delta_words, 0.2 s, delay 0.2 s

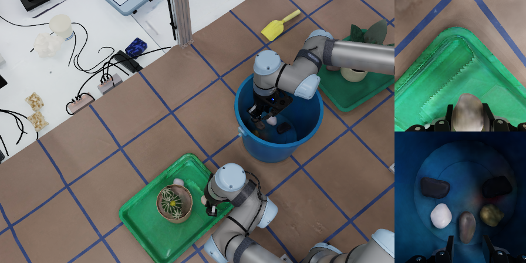R 176 1341 613, 5 100 -8, -77 -1 -64, 37. L -21 1357 305, -21 98 2, -7 1 -100, 37. Camera 1454, -4 93 38, 100 4 0

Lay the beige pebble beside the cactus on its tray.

R left 2 down 24 near 1 tipaway 0 close 1 L left 6 down 22 near 7 tipaway 0 close 37
